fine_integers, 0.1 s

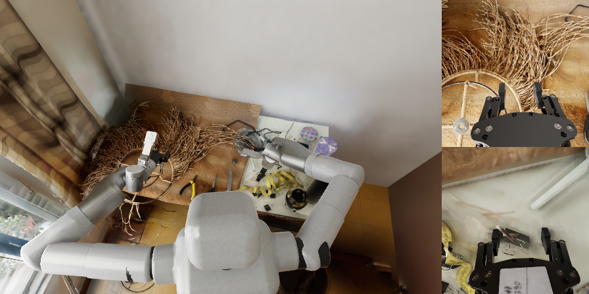R 437 -218 6, 6 9 -99, 84 -54 1, 56. L 470 239 238, 76 -21 -62, -27 -96 0, 39. Camera -94 18 1224, 50 -3 -86, -7 -100 0
43717,-21760,626,-27132,-14824,-1511,5607,46976,23904,23762,26966,-3764,13108,3909

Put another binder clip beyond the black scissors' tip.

43717,-21760,626,-27132,-14824,-1511,1672,46977,23897,23776,26975,-3763,13090,3976
